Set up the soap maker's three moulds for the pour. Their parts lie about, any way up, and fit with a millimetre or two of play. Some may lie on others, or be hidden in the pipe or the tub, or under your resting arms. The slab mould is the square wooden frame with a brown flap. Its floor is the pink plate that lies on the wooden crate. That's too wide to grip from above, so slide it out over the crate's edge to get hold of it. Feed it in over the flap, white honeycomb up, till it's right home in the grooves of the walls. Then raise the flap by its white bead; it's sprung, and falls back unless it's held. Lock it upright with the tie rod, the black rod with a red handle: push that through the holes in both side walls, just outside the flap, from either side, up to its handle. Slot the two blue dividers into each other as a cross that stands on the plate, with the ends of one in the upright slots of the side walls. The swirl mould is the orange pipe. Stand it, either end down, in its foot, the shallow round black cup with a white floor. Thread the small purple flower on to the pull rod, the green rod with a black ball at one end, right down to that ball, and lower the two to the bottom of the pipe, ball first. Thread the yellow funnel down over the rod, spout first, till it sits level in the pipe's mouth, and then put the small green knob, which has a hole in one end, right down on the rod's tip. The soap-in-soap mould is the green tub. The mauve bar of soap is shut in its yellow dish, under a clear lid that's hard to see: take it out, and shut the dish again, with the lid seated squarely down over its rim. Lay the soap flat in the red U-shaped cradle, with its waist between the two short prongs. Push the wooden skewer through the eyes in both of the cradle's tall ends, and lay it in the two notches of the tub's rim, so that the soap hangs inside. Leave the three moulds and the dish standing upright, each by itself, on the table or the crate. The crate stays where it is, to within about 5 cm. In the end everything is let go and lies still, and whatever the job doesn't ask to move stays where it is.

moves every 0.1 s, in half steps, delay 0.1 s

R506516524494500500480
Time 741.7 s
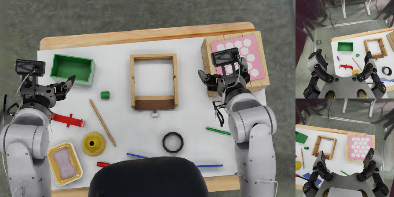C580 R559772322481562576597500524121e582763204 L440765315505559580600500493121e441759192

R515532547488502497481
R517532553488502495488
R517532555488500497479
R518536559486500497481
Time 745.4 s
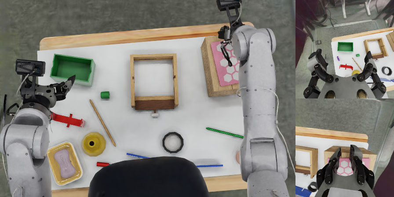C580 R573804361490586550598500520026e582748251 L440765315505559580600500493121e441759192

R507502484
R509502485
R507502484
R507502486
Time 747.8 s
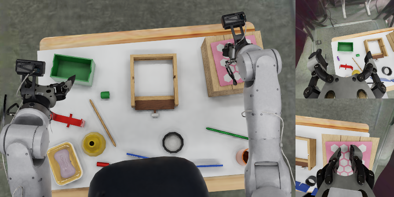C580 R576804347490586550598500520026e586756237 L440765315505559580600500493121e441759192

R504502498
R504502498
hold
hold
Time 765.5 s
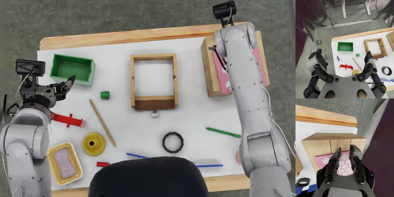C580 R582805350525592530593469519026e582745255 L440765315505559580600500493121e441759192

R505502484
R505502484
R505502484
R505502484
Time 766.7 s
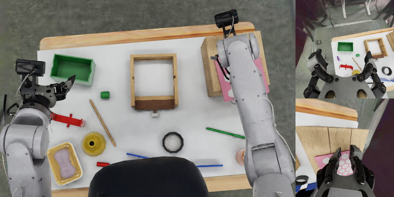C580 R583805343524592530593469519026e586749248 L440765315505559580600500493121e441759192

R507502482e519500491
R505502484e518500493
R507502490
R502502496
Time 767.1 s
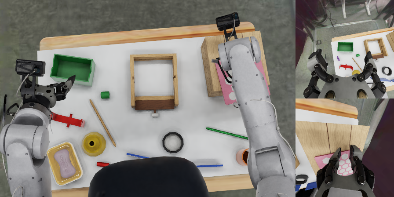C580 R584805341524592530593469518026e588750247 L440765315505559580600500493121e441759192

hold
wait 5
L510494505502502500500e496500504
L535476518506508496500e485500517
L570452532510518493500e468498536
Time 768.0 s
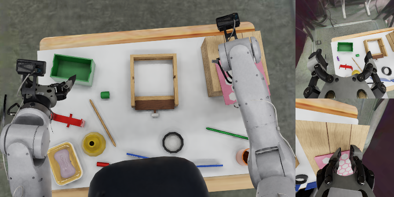C580 R584805341524592530593469518026e589750246 L442764316507558581600499492121e440758193

L602436540512526493500e450494555
L626430536512532493500e438486568
L641434523508538495500e429476578
L640450505502540498500e422464585
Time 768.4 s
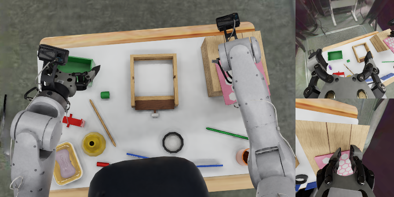C580 R584805341524592530593469518026e589750246 L464752322526551582596494473121e430756203

L627474486496538504500e416450585
L602504468487534509500e415438581
L569532458479526515500e415426573
L527556456475516518500e418416563
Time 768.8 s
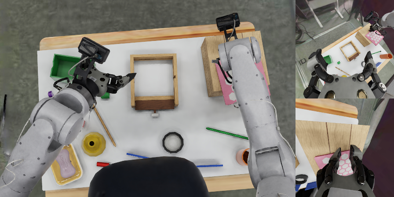C580 R584805341524592530593469518026e589750246 L488749318545557569587491451121e413746219

L485574455471508522500e423410547
L446582461468498526500e430408534
L418578465468488526500e438410522
L404568468470482524500e447416511
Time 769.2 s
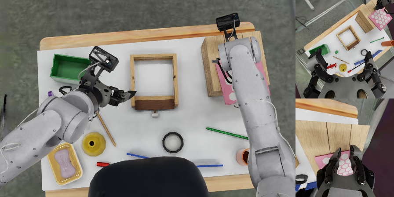C580 R584805341524592530593469518026e589750246 L484764308537577552586492450121e398728228

L399556474475480522500e456428501
L407542478481482517500e466442496
L427528481485484513500e474456492
L453516489492488507500e486474495
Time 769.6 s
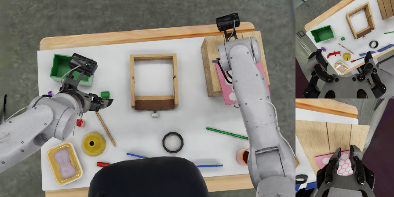C580 R584805341524592530593469518026e589750246 L466775302520589541593496463121e390715228

L482506497e494490498
L494502502
hold
hold
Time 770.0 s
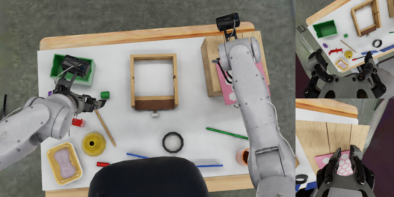C580 R584805341524592530593469518026e589750246 L462776301517590539594497467121e389713228

hold
R503474488501504508500 L506508502500498502480
R503446478503506516500 L512514505498498502480
R507444488507506514500 L514514503498500500488
R511460477511508521500 L512514505498496500477
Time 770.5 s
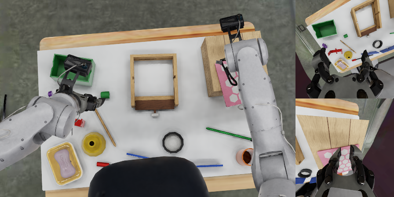C580 R584799337518594529596476516026e592751243 L463778302516591539595498468102e390714230

R517468457512510527500 L514518507498496502479
R523470445512512531500 L527536510496494502485
R521470445512514533500e559502424 L537550516494488502495
R521470449512514533500e561494424 L545558517492488501500
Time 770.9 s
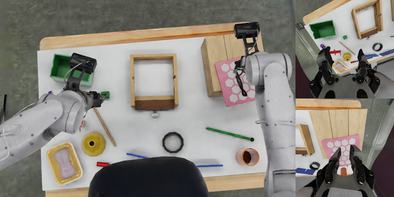C580 R585793327497593535600501506026e601753231 L468785305512592538597498474079e395718235

R529468452512512527500 L545558517494490502500
R522478469509508517500 L529538510496494502500
R516484471509508519500e533488446 L529540510494492502500
R510478465510510527500e538484432 L535550518494488502500
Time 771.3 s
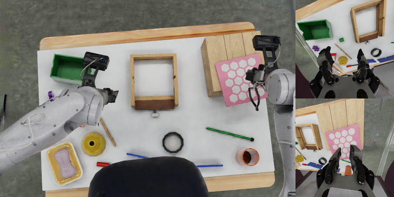C580 R588789320484590541599517501026e607752219 L474793308509593535598498480078e404724240

R522484471507510514500 L529538510496494502500e543536511
R518488475507510516500 L527538510496494502500e546536507
R512486473510510529500e510494438 L537548516494488502500
R511490481509508521500e519486451 L531536510494492500500
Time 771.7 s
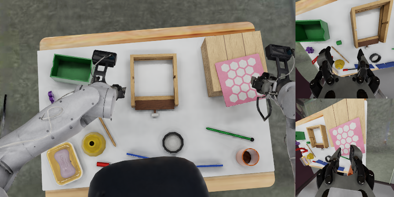C580 R590786313469582548593537495026e611751207 L481803311504595532599500488078e414730244

R519496477507510516500 L531538510496492502500
R514492475510512525500 L535550518494488502500
R511498481507510518500 L531536510496494500500
R511502483507510520500e490500463 L527536510496492502500e552526499
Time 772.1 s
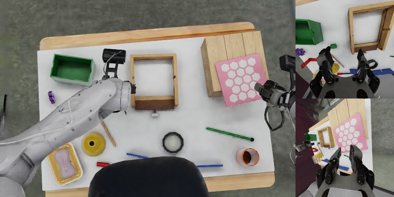C580 R592786308462577552587548492026e611750198 L486810314502595530600500494078e424734247

R513500483512512531500e483502457 L535548516494488502500e574528503
R522512475510514533500 L538544506492492499477
R519514477510516533500 L522528507496494500477
R517516483510516533500 L515520509498494500466
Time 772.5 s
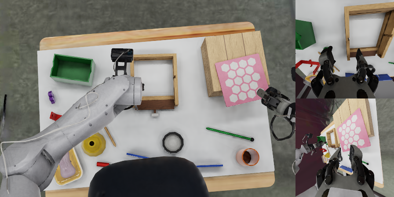C580 R594787304451563560574566491026e606752191 L492818317499596527600501500063e435738248

R517518485510516535500 L518520505498496500477
R517522487510516535500 L512512501498498500487
R519524489510516533500 L506504500e515510491
R517528491510516533500 Le511512491
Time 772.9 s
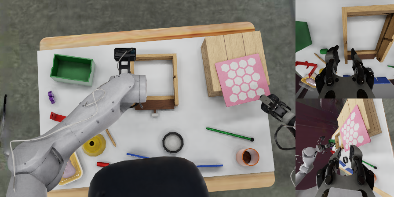C580 R596791300442543569551585490026e598755187 L494821318497596527600502502035e440739248

R514528493510516535500 L504502494
R514530495510514535500 L502502496
R516530499510514535500
R516530503508514531500
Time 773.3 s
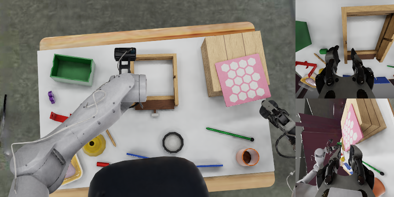C580 R598797298440526576530595492026e594757188 L494821318498597526600501502035e441740247

R514526503508514527500
R512518503507510520500e505502516
R508510504503506510500e514498507 Le509510489
R506508504503504508500 Le509512489
